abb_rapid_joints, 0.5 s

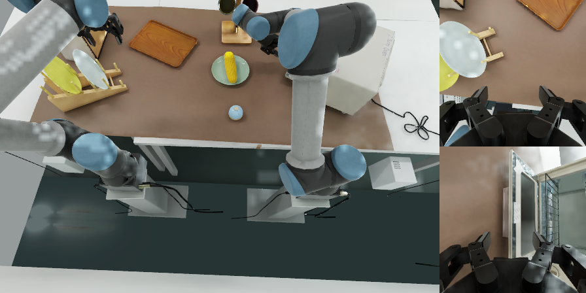R joints -162 -53 89 -101 -138 45, 583 -279 82, -5 -80 -60, -26 -57 78, 66. L joints -202 -112 112 -90 -90 -30, 359 407 312, 0 0 -100, 14 -99 0, 80. Camera -242 6 897, 37 0 -93, 4 -100 2
T_ROB_R: MoveAbsJ [-162.4,-52.5,88.6,-100.7,-138.2,45.3], vmax, fine, tool0;
T_ROB_R: g_MoveTo 65.5;
T_ROB_L: MoveAbsJ [-202.4,-112.0,112.4,-90.5,-89.9,-30.3], vmax, fine, tool0;
T_ROB_L: g_MoveTo 79.7;

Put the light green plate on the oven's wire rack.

T_ROB_R: MoveAbsJ [-150.0,-56.2,88.8,-102.3,-138.3,30.5], vmax, fine, tool0;
T_ROB_R: g_MoveTo 30.6;
T_ROB_L: g_MoveTo 79.5;
